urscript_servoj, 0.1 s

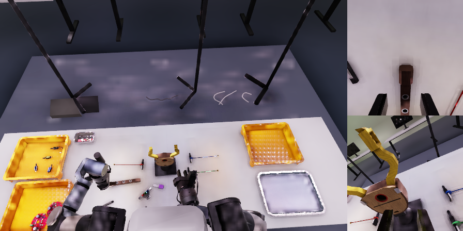R joints -17 -38 67 -125 70 68 25, 295 -80 201, 96 15 -23, 3 -89 -45, 27. L joints -23 55 -9 -98 51 87 -26, 302 372 76, 0 2 -100, 99 11 0, 37. Camera -98 -22 1317, 57 -2 -82, -5 -100 -1
servoj([-0.3003, -0.6570, 1.1645, -2.1785, 1.2168, 1.1906, 0.4284]) # right
rq_move(105) # right
servoj([-0.3934, 0.9614, -0.1594, -1.7078, 0.8828, 1.5137, -0.4522]) # left
rq_move(46) # left

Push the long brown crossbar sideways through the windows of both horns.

rq_move(108) # right
servoj([-0.3988, 0.9506, -0.1687, -1.6875, 0.8687, 1.4971, -0.4414]) # left
rq_move(40) # left
